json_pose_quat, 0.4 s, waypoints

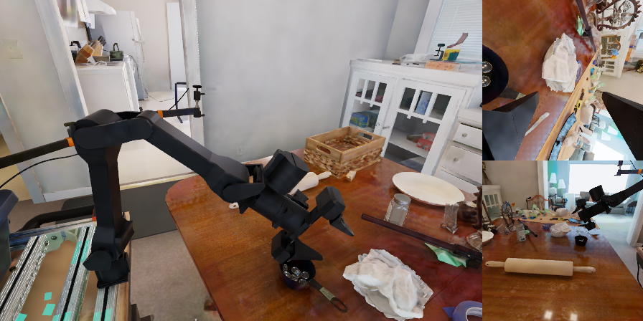R 451 -193 145, 74 -40 -54, 48 -24 84, 83. Camera 151 -478 524, 30 84 -46, 94 -33 1
{"arm": {"position": [0.451, -0.193, 0.145], "rotation": [0.415, 0.749, 0.456, 0.241], "gripper": 0.083}}

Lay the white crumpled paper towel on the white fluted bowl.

{"done": true}
